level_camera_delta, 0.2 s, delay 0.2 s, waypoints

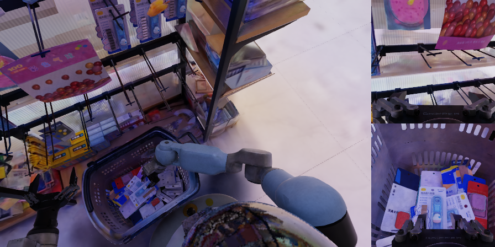R -205 1098 149, -43 85 -32, -65 -5 75, 40. L -401 658 133, -19 25 95, 98 1 20, 104. Camera 1378, 0 91 40, 100 0 0

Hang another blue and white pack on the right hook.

R470540480507504489501
